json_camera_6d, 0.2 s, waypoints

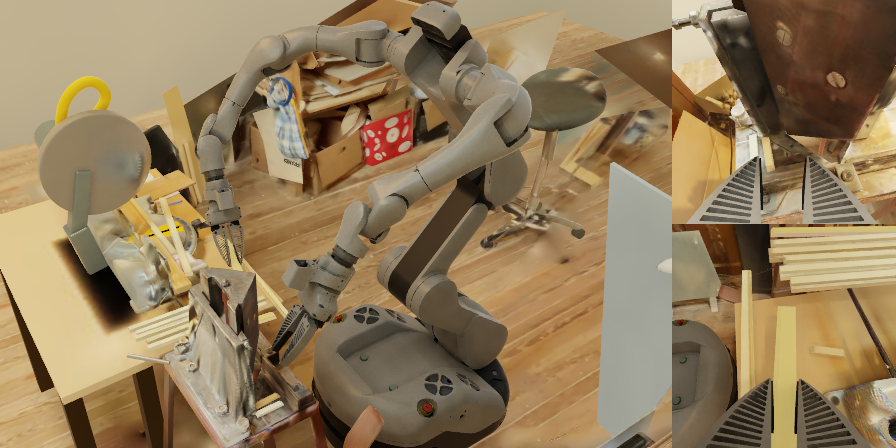R -295 107 2078, 22 97 1, -92 21 -33, 23. L -115 275 1531, -53 83 17, -40 -42 82, 43. Base. Camera 1320, 0 -83 -56
{"right": {"position": [-0.295, 0.107, 2.078], "rotation": [0.321, -0.068, -0.945, -0.920, 0.213, -0.328], "gripper": 0.023}, "left": {"position": [-0.115, 0.275, 1.531], "rotation": [-0.752, -0.362, -0.552, -0.398, -0.418, 0.817], "gripper": 0.043}, "base": [0.000, 0.000, 0.000]}

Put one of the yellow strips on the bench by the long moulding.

{"right": {"position": [-0.298, 0.115, 2.083], "rotation": [0.320, -0.067, -0.945, -0.920, 0.215, -0.327], "gripper": 0.011}, "left": {"position": [-0.115, 0.274, 1.531], "rotation": [-0.752, -0.361, -0.552, -0.397, -0.419, 0.816], "gripper": 0.045}, "base": [0.000, 0.000, 0.000]}
